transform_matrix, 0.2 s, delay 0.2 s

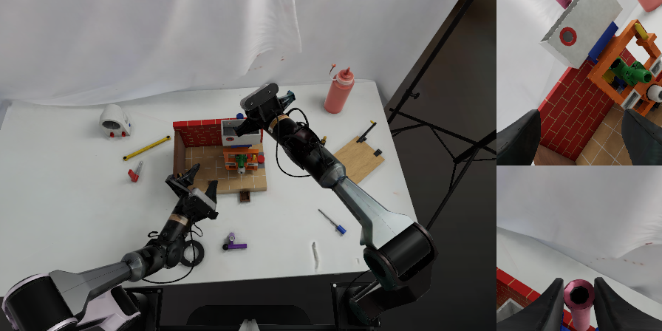R 462 -22 320, 81 45 -39, 53 -84 13, 23. L 307 102 207, 91 -35 -22, -39 -60 -70, 62. Camera -7 -10 940, 42 0 -91, -3 -100 -1
right matrix: 0.263 0.530 0.806 0.462 0.311 -0.838 0.449 -0.022 0.913 0.133 -0.385 0.320; gripper: 0.023
left matrix: -0.111 -0.394 0.912 0.307 -0.722 -0.599 -0.346 0.102 0.683 -0.697 -0.218 0.207; gripper: 0.062

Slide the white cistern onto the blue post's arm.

right matrix: 0.402 0.525 0.751 0.434 0.243 -0.851 0.465 -0.003 0.883 -0.005 -0.469 0.321; gripper: 0.000
left matrix: -0.105 -0.397 0.912 0.308 -0.716 -0.606 -0.346 0.100 0.690 -0.690 -0.220 0.208
